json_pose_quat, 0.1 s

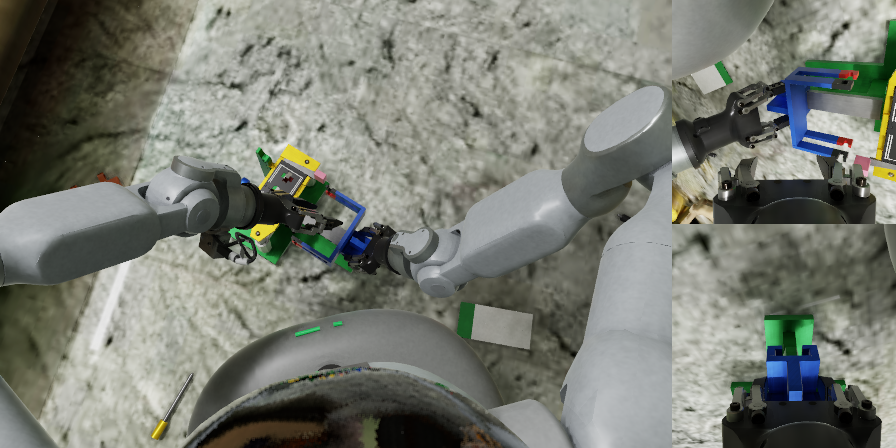R 348 -86 105, 36 37 -86, -72 70 0, 52. L 380 -40 250, 0 -67 -75, 68 54 -49, 66. Camera 115 -5 1261, 24 -5 -97, -20 -98 0
{"right": {"position": [0.348, -0.086, 0.105], "rotation": [0.245, -0.376, 0.888, 0.103], "gripper": 0.052}, "left": {"position": [0.380, -0.040, 0.250], "rotation": [0.129, 0.344, 0.869, -0.332], "gripper": 0.066}}

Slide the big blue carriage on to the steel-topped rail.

{"right": {"rotation": [0.245, -0.376, 0.888, 0.102], "gripper": 0.067}}
